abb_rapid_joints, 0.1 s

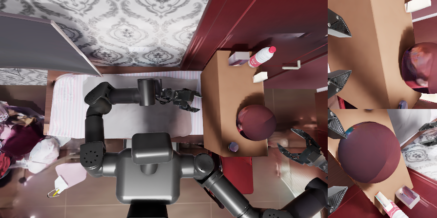R joints 110 -41 -99 -80 -63 -32 88, 138 -637 660, 58 37 -73, 76 -56 32, 85. L joints -67 12 -64 -115 55 61 -18, 304 -257 513, -9 -82 -57, -99 15 -7, 63. Camera 148 -11 1607, 11 -5 -99, 3 -100 5
T_ROB_R: MoveAbsJ [109.6,-40.5,-98.8,-80.5,-62.9,-32.1,88.3], vmax, fine, tool0;
T_ROB_R: g_MoveTo 84.7;
T_ROB_L: MoveAbsJ [-66.6,12.4,-63.8,-115.0,54.8,60.8,-17.6], vmax, fine, tool0;
T_ROB_L: g_MoveTo 63.0;

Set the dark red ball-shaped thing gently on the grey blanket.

T_ROB_R: MoveAbsJ [111.4,-46.5,-98.9,-72.7,-58.8,-34.6,91.3], vmax, fine, tool0;
T_ROB_R: g_MoveTo 83.8;
T_ROB_L: MoveAbsJ [-67.4,11.5,-64.8,-115.7,53.5,58.6,-17.8], vmax, fine, tool0;
T_ROB_L: g_MoveTo 61.9;
